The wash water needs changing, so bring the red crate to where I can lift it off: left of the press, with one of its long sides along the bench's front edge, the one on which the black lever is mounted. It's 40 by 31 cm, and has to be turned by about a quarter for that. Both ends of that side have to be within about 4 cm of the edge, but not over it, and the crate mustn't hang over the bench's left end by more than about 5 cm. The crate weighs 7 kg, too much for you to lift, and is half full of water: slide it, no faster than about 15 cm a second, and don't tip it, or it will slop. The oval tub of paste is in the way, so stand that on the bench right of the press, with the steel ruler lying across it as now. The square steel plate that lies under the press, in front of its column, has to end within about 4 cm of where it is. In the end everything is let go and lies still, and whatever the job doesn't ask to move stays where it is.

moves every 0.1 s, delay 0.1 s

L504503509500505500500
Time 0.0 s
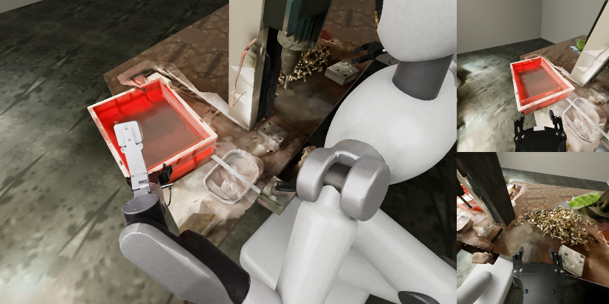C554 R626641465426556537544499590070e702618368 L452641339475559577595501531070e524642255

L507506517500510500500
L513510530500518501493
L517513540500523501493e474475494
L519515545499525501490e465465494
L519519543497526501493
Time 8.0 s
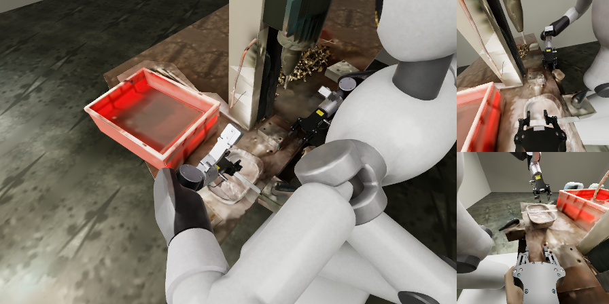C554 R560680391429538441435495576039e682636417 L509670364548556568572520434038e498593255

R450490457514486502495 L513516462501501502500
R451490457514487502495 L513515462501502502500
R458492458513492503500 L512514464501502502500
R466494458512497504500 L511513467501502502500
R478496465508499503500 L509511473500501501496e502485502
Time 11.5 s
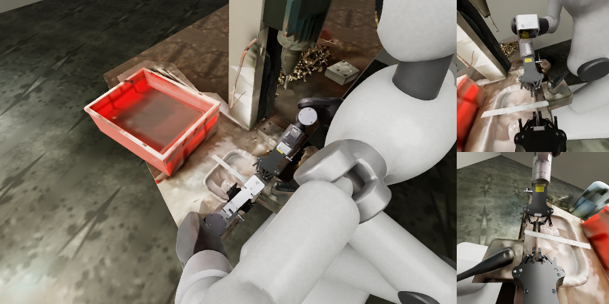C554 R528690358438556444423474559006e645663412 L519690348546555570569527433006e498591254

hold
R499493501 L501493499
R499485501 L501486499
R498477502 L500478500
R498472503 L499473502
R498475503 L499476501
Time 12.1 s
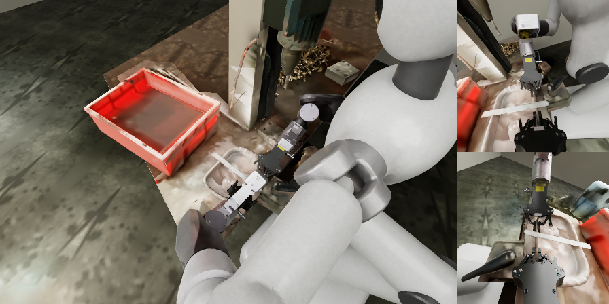C554 R528683357439556444423475559006e644663413 L520682348546556569569526433006e500587253

R498479503 L499481501
R498488502 L500490501
R497494502 L499496501
R498497502
R498497502
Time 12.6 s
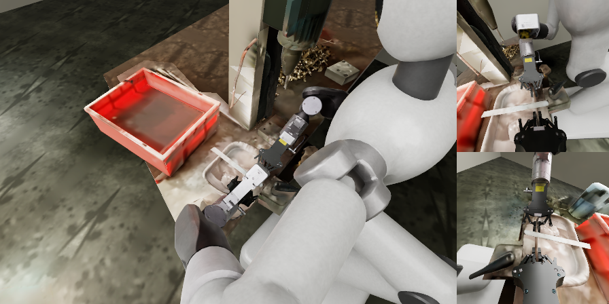C554 R528678358438556444423474559006e645662414 L520678348546556569569526433006e502583252

R498497502
R498497502
R499497502
R499498502
R505498507 L506499506501502500495
R511498513500501501495 L512499512
R520498521500503501495 L520499520500504500495
R525498526500504501495 L525499526500505500495
R530498531501505501495 L529499531501505500495
R532498532501505500495 L532499532501505500495
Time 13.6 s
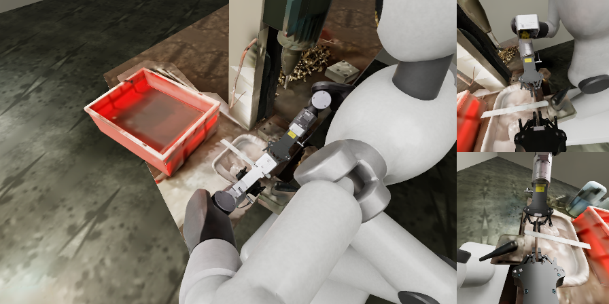C554 R539678368435555447427474563006e658656416 L530678359550555567565526429006e498591255

R534499533501504500495 L534499533500505500495
R534499532500503501495 L535499532500504500495
R536499532 L537499531
R537499532501502500495 L538498531
R537499533 L538498531
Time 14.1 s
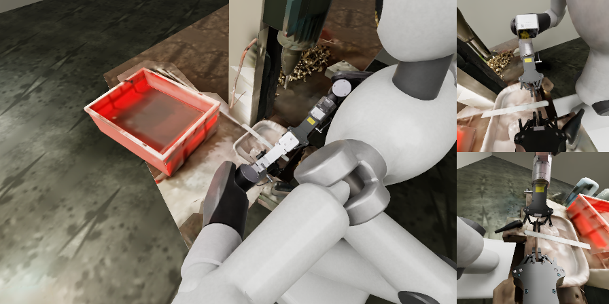C554 R555678382433555450429474566006e678642418 L546678374552556565562527426007e493608262

R537500533 L538499532
R536502534e525449504 L538500532e504555531
R536502534e520458497 L537500533e509555534
R536503534 L538501532
R535503534 L537501533
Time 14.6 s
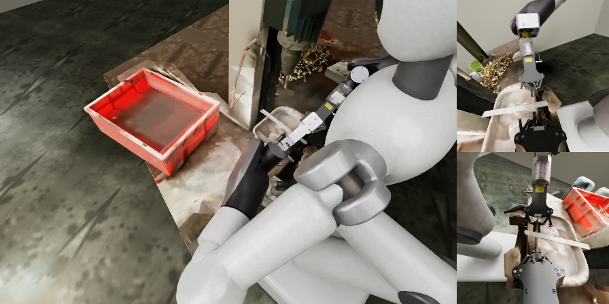C554 R575677401433555451430472565006e693619417 L566677392552555565562527426007e495635281

R535502535 L536500534
R534501536 L535498535
R532501538 L533498536
R530500540 L532498538e525527546
R526500542 L528498541e526522546
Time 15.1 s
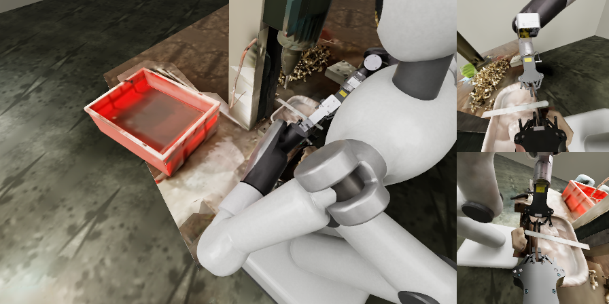C554 R593678419433555451430473566006e698616409 L584678410553556564562527426007e503651304

R524500544e496484517 L525498543
R521499546e493479525 L523497544
R521500545 L522497544
R520502544 L522498543
R519501544 L521498542
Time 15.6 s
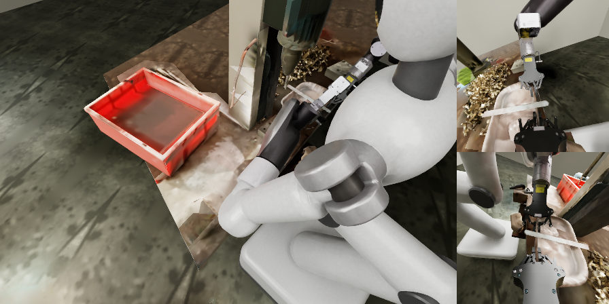C554 R604678438432555451430473566006e696611416 L595678429553556564562526426007e514656324

R514510532e484480528 L515507530
R508518521e482478529 L510515519
R506522508 L506519507
R503521503 L504518502
R502519501 L503516500
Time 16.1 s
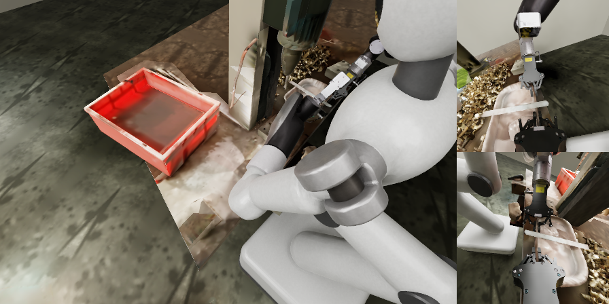C554 R609685449432555451430472566006e689603428 L600685441553556564562526426007e521656334

R501517501 L502514500
R501510501 L502507500
R501504501 L502501500
R502502500499500499526 L502500500500501500526
R502502500499500499526 L502500499500501500526
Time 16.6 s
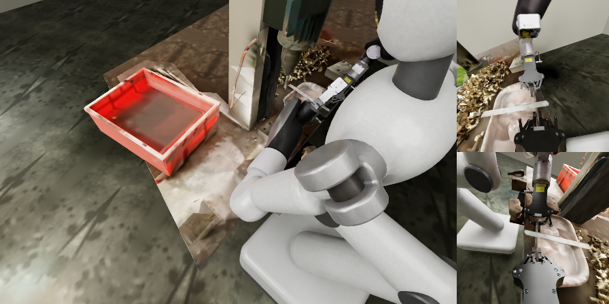C554 R608689450432555451430472566011e684600434 L600689441553555564562527426011e522657333

R503502499500500499520 L501500500500500500520
R503503498499500499505 L500500501500500500505
R501501498
R502502499
R502501500
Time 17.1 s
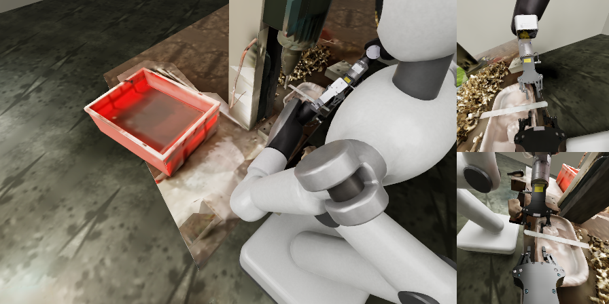C554 R609690450432555451430473566031e684600433 L600689441553555564562527426031e521657332

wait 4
R505495504 L498490494
R509490508 L496481489
R511482512 L489474483500500499500
R513476512501502500500 L485472477500500498500
R513472514499510499511 L471480466500500494506
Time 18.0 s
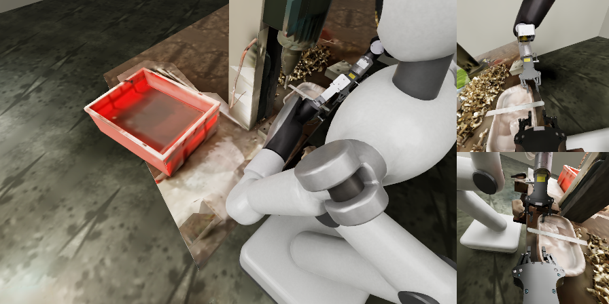C554 R615684452434556450429475566031e689603428 L598679434555555563561525425031e516656325

R512471514496515498511 L461489455500501490506
R512477513495519497516e519505470 L452497450499500490505
R509482512494520496510e516498473 L452497450498500490500
R512487508492519495513 L449497452497499493500
R510486509492519496509 L446497454496499495500e488477438
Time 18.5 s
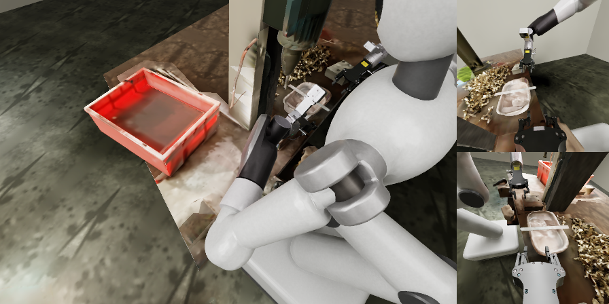C554 R621673459425557467454489588051e698607413 L576674410566544561563512423037e503649298

R507488507495515497510 L444496458495498497505e491474445
R505491505497510499506 L441497462494496499505
R503495503498505500500 L438495465493496502505
R501498501 L436495467492496504500
L436492470494492504500
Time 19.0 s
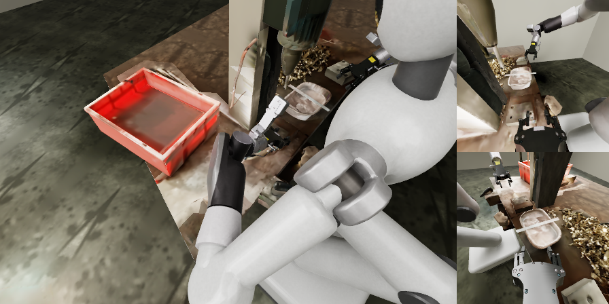C554 R624670461422557476468496595061e701608406 L549671392565548559566503425042e496634275

L434491472495488503500
L434490473496483501500e504448463
L433488475497478501500e506435466
L437489476498474500500
L440489477499473500500
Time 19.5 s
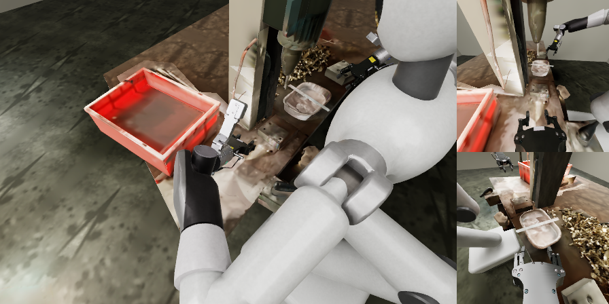C554 R624669461421557476468496595061e701608406 L512661381541550577588500453043e496603259

L439492480498473501500
L438493484497472501500
L436491493498472501500
L434491499498472501500
L433493507497473500500
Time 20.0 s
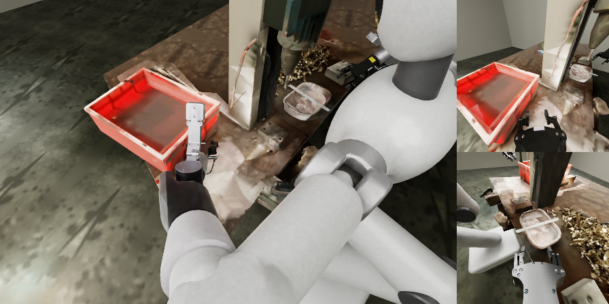C554 R624669461421557476468496595061e701608406 L477656376496552585600499505043e498583259

L434493515496475500500
L436493522497477499500
L439495525497479498500
L465494520501487498500
L464490526502487498500
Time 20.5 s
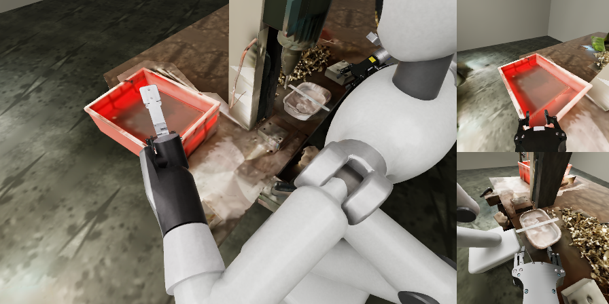C554 R624669461421557476468496595061e701608406 L448655385467559574591499542043e494614265

L444497524496480498500
L439493533498479497500
L440492534498480497500
L441496532498480496500
L444498532498481496500
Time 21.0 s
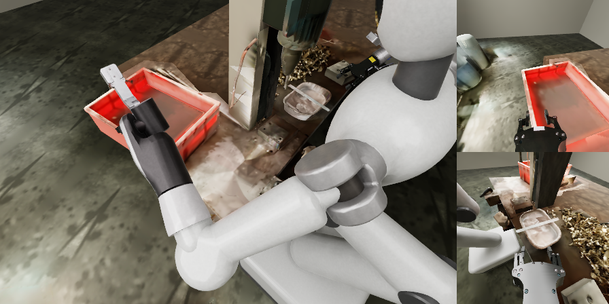C554 R624669461421557476468496595061e701608406 L416656397445566551568500573043e488632295

L454506528498489497500
L464511526500496499500e491476540
L472513517
L479512513
L489506507
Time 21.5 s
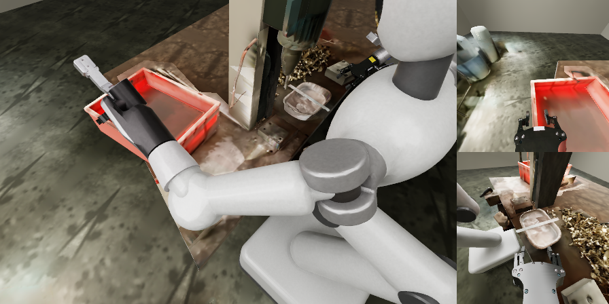C554 R624669461421557476468496595061e701608406 L398661409442568545560499580043e485626318

L497501502
hold
hold
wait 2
L500506499
L500512499
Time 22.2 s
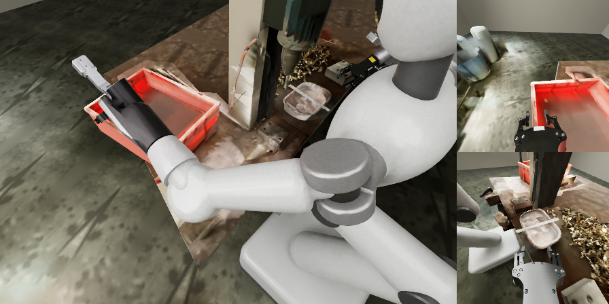C554 R624669461421557476468496595061e701608406 L397661410441568544560499580043e485624320

L501518498499499499491
L501519498499499499491
L501517499499500500489
L501516499499500500493
L502510499
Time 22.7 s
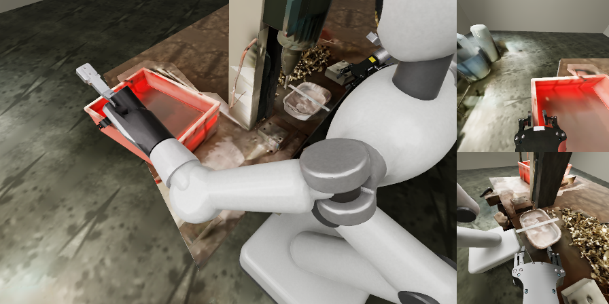C554 R624669461421557476468496595061e701608406 L397669410441568543559500581031e486626321

L502505499
L500502499500500500471
L500501499500500500471
L500501499500500500483
L501501500500500500491
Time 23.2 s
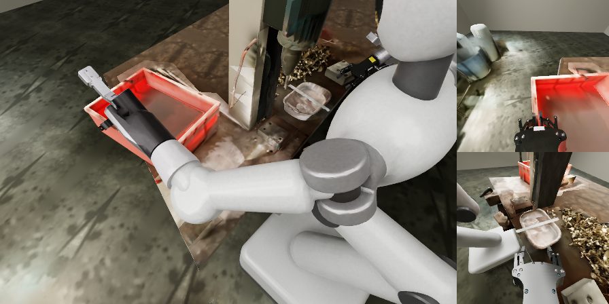C554 R624669461421557476468496595061e701608406 L397670409441568543559500581010e486627320

L501501500500500500491
L501501500500500499491
L502501494500498499491
L504501488500497500491
L504501483499496500491
L503501479499495500491
L502500477499494500491
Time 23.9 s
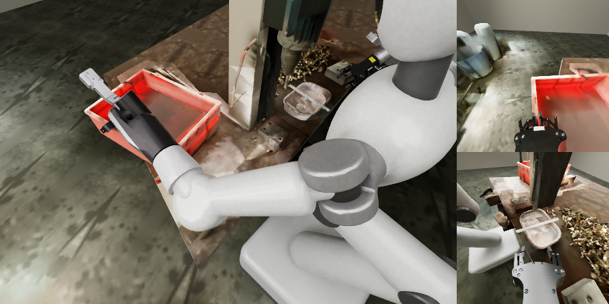C554 R624669461421557476468496595061e701608406 L400670405439568541555499583010e487630316

L501500476499494500491
L501500475499494500491
L501500474498494501491
L501501474498494501491
L501501474498493501491
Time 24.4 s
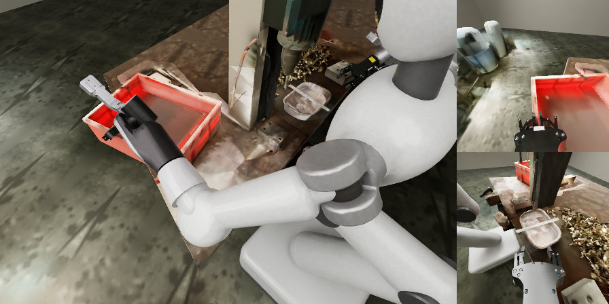C554 R624669461421557476468496595061e701608406 L403670397437568536548498588010e489635310

L501501473498493500491
L501501473499493500491
L501501473498493501491
L501501472498493501491
L502501472498493501491
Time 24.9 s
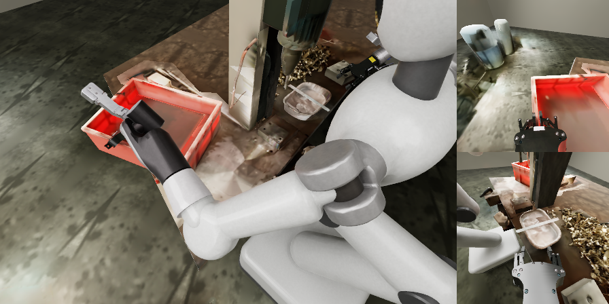C554 R624669461421557476468496595061e701608406 L407670388434569531540497592010e492639304

L502501472498493501491
L502501473498493501491
L503501473497492501491
L504501473497492501491
L504501473498493501491
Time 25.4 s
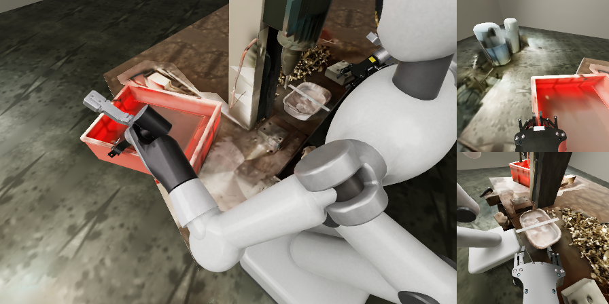C554 R624669461421557476468496595061e701608406 L410670379431569524531498595010e495643299

L505501474498493501491
L505501474498493501491e511511494
L506501474498493500491e512512495
L507501475498492500491
L507501476498493501491
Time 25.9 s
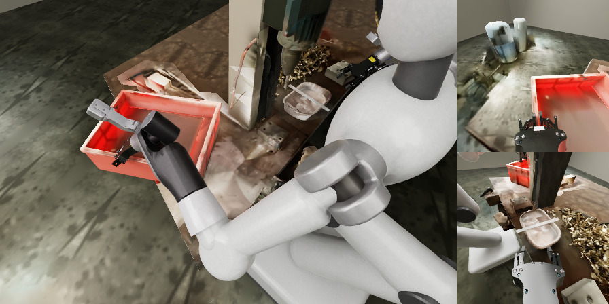C554 R624669461421557476468496595061e701608406 L415670371429569517522498597010e500647295

L508501477498493501491
L509501477498493500491
L509501477498493500491
L509501478498493500491
L510501478498493500491e544537535
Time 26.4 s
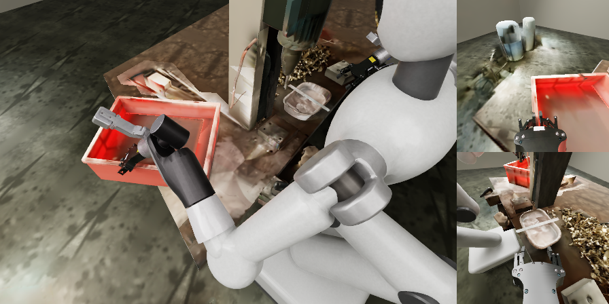C554 R624669461421557476468496595061e701608406 L420670364428569512515499599010e505651294

L511501479498492500491e556543553
L514502479502490499491
L514502481501493500491
L513502481499493500491
L513502481498493499491e527508520
